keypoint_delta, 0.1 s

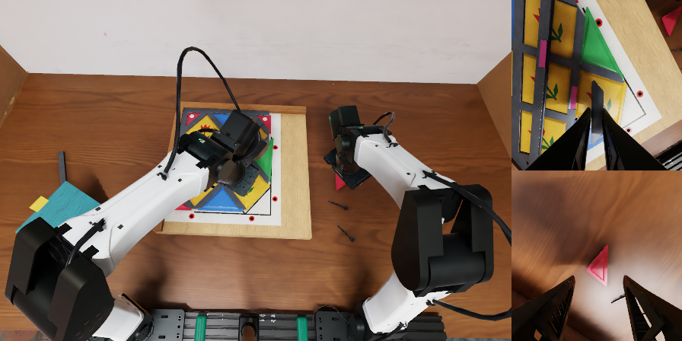R 261 688 329, 28 94 19, 56 0 -83, 64. L -21 618 277, 22 94 27, 81 -2 -58, 14. Camera 751, 1 90 43, 100 -2 0

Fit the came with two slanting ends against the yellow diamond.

R500500500498500503503500496 L522495471485501510509500495
